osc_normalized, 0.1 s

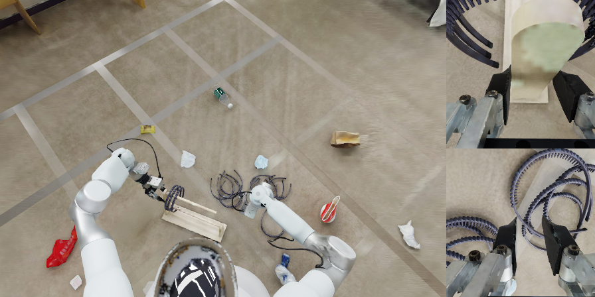R 488 -143 105, 26 20 -95, 32 90 28, 23. L 456 232 164, -33 -56 -76, -93 33 16, 38. Camera 57 -30 1510, 45 0 -89, 3 -100 2

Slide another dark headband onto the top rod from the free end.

[0.001, -0.015, -0.018, -0.040, 0.010, 0.020, 0.51, 0.000, 0.000, 0.000, 0.000, 0.000, 0.000, 1.00]
